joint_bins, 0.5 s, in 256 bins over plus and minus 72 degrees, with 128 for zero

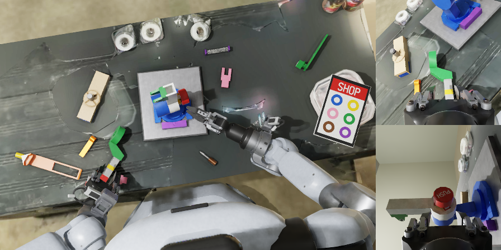R joints -57 63 -20 50 100 -19 -62, 380 -54 121, 60 80 -1, -2 1 -100, 52. L joints 68 -31 36 -108 -28 20 -34, 255 207 86, 57 -17 -80, -66 -68 -33, 39. Camera 118 1 1500, 16 -3 -99, -18 -98 0

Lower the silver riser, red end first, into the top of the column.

128 128 128 128 128 128 128 148 129 124 128 134 129 126 124 108
